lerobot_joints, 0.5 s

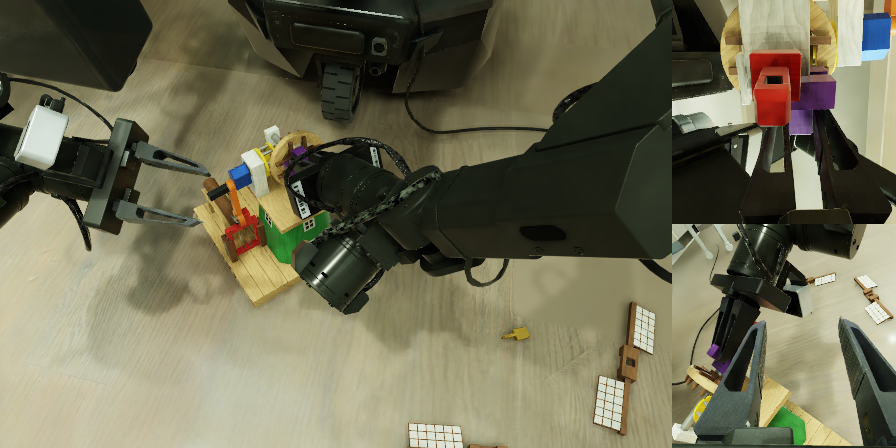R joints 28 89 -45 -38 57 -55, 272 -43 281, -4 100 -8, 92 0 -40, 44. L joints -41 99 -64 13 -22 -67, 155 32 229, -60 -68 -42, 75 -66 1, 14. Camera 516 163 642, -56 -14 -82, -25 97 0
{"right_j1.pos": 27.9, "right_j2.pos": 88.6, "right_j3.pos": -44.6, "right_j4.pos": -38.2, "right_j5.pos": 57.4, "right_j6.pos": -54.9, "right_grip.pos": 44, "left_j1.pos": -40.6, "left_j2.pos": 98.8, "left_j3.pos": -63.9, "left_j4.pos": 13.2, "left_j5.pos": -22.3, "left_j6.pos": -66.7, "left_grip.pos": 14}

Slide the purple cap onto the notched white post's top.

{"right_j1.pos": 27.9, "right_j2.pos": 88.6, "right_j3.pos": -44.6, "right_j4.pos": -38.2, "right_j5.pos": 57.4, "right_j6.pos": -54.9, "right_grip.pos": 45, "left_j1.pos": -40.0, "left_j2.pos": 98.3, "left_j3.pos": -61.2, "left_j4.pos": 11.5, "left_j5.pos": -22.9, "left_j6.pos": -66.1, "left_grip.pos": 11}
